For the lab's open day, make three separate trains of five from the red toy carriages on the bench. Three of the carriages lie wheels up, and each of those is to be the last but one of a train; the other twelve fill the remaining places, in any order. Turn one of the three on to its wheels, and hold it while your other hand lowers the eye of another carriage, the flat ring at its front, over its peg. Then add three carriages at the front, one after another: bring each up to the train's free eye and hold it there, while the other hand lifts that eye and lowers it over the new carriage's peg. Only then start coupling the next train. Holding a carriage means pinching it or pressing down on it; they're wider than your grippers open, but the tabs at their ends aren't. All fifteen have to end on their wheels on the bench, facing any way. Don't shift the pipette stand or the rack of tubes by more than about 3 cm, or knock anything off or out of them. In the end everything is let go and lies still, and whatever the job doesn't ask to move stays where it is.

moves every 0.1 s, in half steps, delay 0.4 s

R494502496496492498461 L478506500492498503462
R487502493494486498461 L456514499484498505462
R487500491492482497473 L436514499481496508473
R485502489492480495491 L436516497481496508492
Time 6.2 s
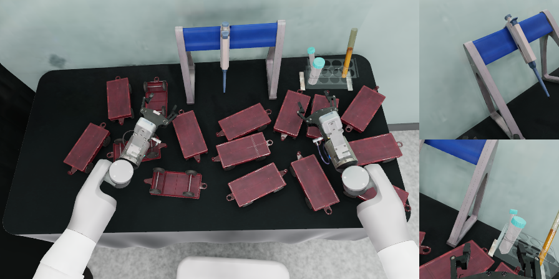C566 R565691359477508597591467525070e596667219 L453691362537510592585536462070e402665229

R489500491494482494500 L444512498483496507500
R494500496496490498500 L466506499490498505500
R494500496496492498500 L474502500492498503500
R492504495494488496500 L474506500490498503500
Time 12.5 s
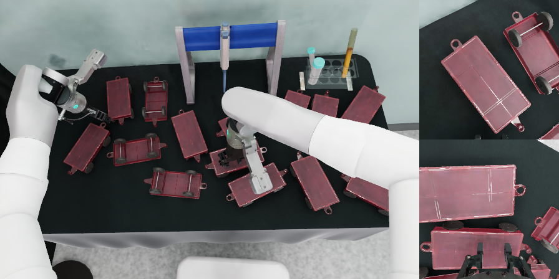C566 R504705316489599491409487462032e571614278 L401708359510597520589500455032e401632268

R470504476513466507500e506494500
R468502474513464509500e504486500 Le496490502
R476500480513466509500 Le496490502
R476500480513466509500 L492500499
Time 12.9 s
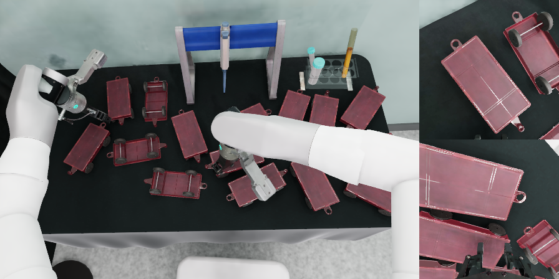C566 R499706313488599501422491438032e573614278 L401708359510597520589500455032e401632268

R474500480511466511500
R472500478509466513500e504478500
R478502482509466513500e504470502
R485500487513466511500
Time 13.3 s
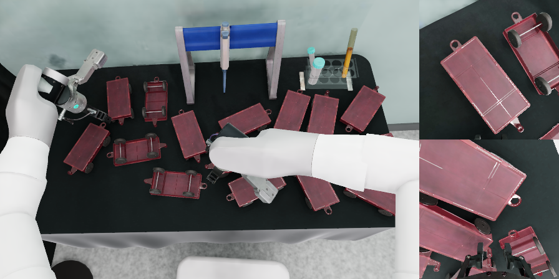C566 R493706309481598507440494420032e574613277 L401708359510597520589500455032e401631268

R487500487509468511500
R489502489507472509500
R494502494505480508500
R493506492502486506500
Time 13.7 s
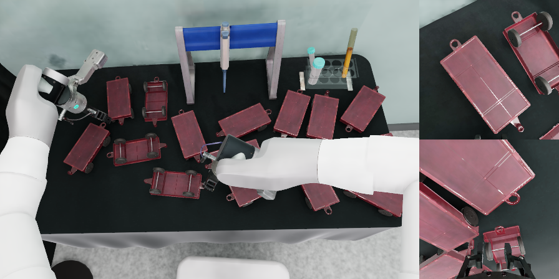C566 R487706305469595508463496407032e576610277 L401708359510597520589500455032e401631268

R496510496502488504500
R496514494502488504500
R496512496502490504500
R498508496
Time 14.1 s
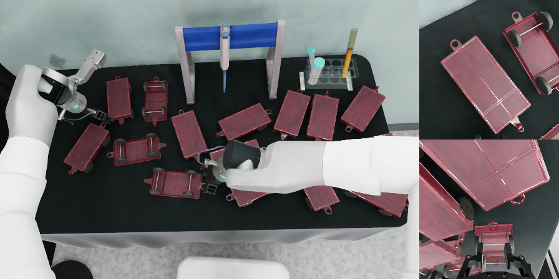C566 R485706303461592507480499402032e577608277 L401708359510597520589500455032e401630268

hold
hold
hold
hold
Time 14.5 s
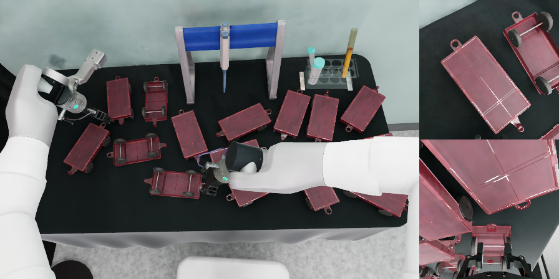C566 R484708303458591505487500401032e577609277 L401708359510597520589500455032e401630268

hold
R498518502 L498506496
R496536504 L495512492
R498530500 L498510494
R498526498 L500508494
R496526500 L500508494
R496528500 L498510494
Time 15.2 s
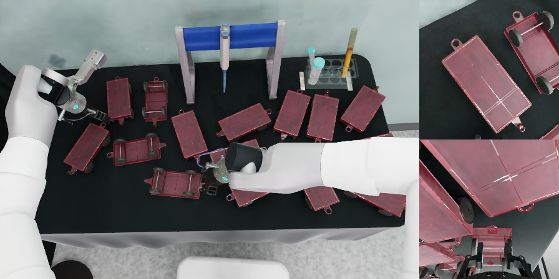C566 R484710303458591505488500401032e576610277 L400709358510597520589500455032e401631268

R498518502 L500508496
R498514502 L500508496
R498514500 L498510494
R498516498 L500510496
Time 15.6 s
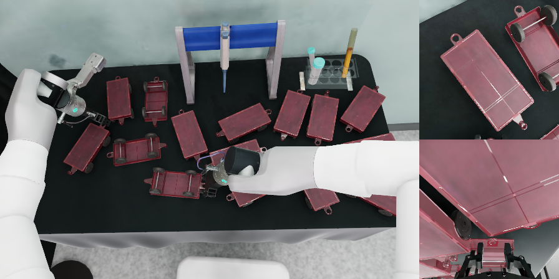C566 R483716303458591505488500401032e574613277 L400711357510597520589500455032e400632267

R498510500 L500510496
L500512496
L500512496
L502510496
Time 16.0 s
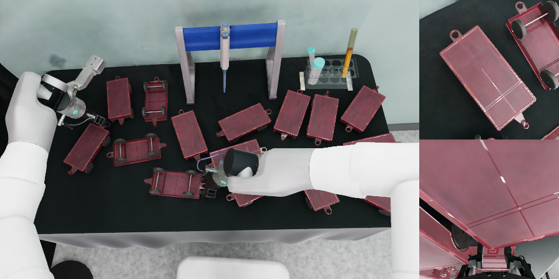C566 R483719303458591505488500401032e573615278 L399712357510597520589500455032e399632266

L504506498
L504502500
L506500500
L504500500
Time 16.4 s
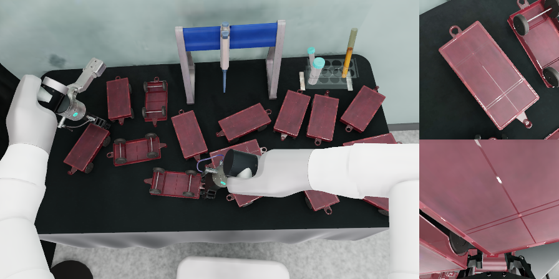C566 R482720303458591505488499401032e572616278 L398714356510597520589500455032e399633266

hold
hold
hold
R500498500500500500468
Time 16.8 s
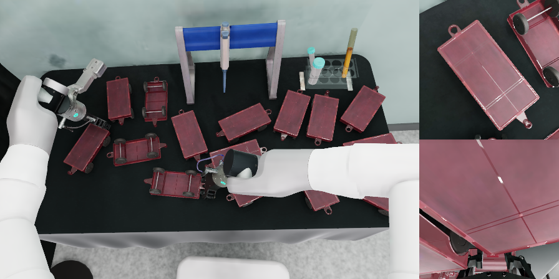C566 R482720303458591505488500401032e572616278 L399714356510597520589500455032e399633266

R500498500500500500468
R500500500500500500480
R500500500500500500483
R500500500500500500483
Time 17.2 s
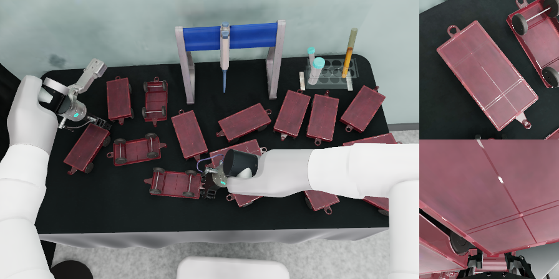C566 R482720303458591505488500401026e572616278 L399714356510597520589500455032e399633266

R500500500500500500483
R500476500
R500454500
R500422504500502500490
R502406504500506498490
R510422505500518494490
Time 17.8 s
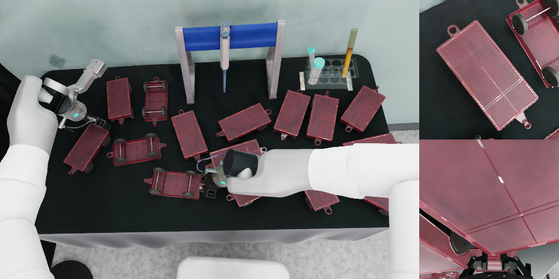C566 R482720303458591505488500401018e573615278 L399714356510597520589500455032e399633266

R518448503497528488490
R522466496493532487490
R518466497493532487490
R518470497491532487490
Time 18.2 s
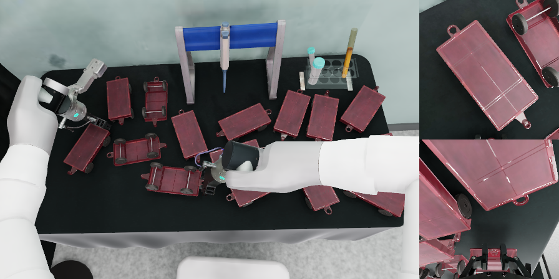C566 R483706303461592506483499401018e576608277 L399714356510597520589500455032e399633266

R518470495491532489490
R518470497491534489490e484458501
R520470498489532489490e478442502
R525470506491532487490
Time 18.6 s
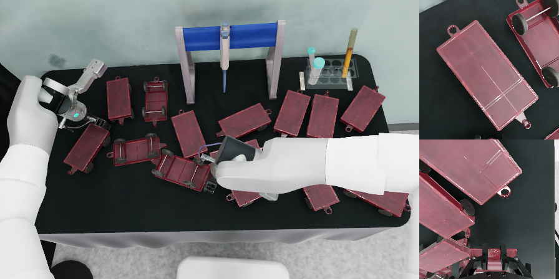C566 R489699302473596509460497408018e577606277 L399714356510597520589500455032e399633266

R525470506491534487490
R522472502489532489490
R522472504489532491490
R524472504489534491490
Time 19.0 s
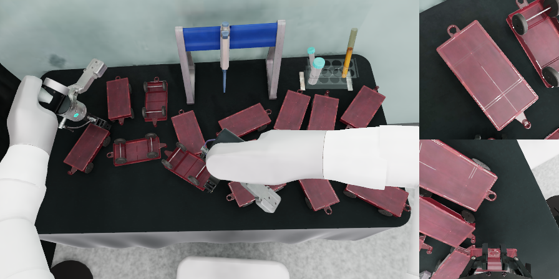C566 R493694300483598506439494421018e574599277 L399714356510597520589500455032e399633266

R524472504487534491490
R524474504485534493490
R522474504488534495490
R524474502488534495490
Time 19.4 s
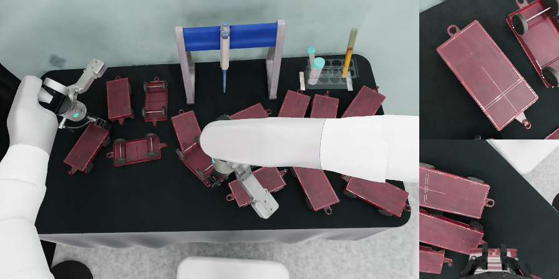C566 R497688300491600499421492439018e572592276 L399714356510597520589500455032e399633266

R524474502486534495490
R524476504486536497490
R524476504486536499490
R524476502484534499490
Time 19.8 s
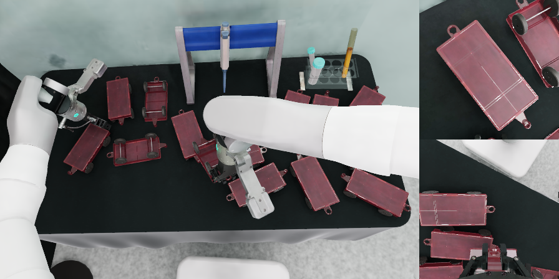C566 R502683299494599489408491461018e571586275 L399714356510597520589500455032e399633266

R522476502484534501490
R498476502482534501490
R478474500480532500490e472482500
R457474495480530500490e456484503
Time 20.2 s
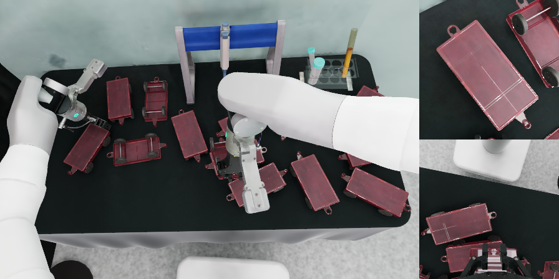C566 R506678298492597479401489487018e572582273 L399714356510597520589500455032e399633266

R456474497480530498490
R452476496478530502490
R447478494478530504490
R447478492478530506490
